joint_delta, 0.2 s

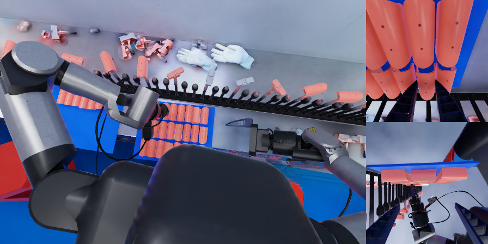R joints -42 -75 81 -90 10 -54 134, 241 -133 100, -8 91 -41, -100 -9 1, 99. L joints -85 62 -109 -129 -132 -59 -18, 297 182 41, 22 3 -98, -12 99 0, 30. Camera 122 20 864, 18 4 -98, 23 -97 0

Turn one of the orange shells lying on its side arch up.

R500500500500500500500501 L537511536498489487523513
